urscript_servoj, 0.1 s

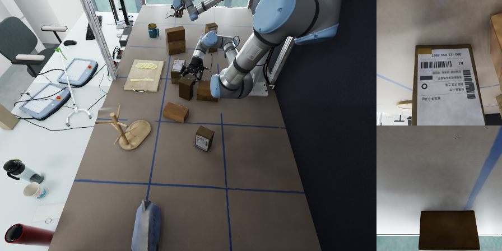R joints 67 -79 60 -78 77 -66, 563 -982 70, -1 -86 -52, 100 -1 0, 88. L joints -18 -150 -77 -38 -68 32, 435 153 118, 35 79 -50, -91 41 2, 87. Camera 408 1111 1003, 1 -57 -82, -100 -3 1
servoj([1.1657, -1.3758, 1.0501, -1.3568, 1.3440, -1.1452]) # right
rq_move(0) # right
servoj([-0.3207, -2.6210, -1.3463, -0.6627, -1.1818, 0.5671]) # left
rq_move(3) # left

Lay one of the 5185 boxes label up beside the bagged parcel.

servoj([-0.3198, -2.5929, -1.3690, -0.6830, -1.1642, 0.5726]) # left
rq_move(0) # left
